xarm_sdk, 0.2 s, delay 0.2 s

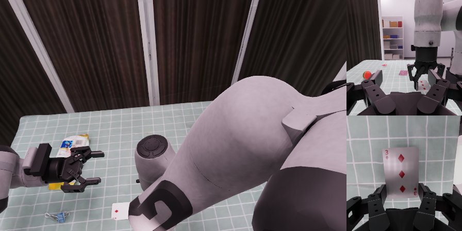R 296 2 57, 0 0 -100, -100 -7 0, 52. L 366 175 180, 3 -100 1, -100 -3 0, 78. Camera 9 -36 809, 66 -2 -75, -4 -100 -1
right.set_servo_cartesian([296.0, 2.0, 56.8, -180.0, 0.3, -86.1])
right.set_gripper_position(523)
left.set_servo_cartesian([366.3, 175.3, 179.5, -34.2, -89.5, 126.0])
left.set_gripper_position(779)

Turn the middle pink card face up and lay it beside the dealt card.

right.set_servo_cartesian([300.6, 15.7, 30.7, -180.1, 0.8, -87.7])
right.set_gripper_position(420)
left.set_servo_cartesian([366.1, 175.1, 179.7, -28.6, -89.4, 120.3])
left.set_gripper_position(780)
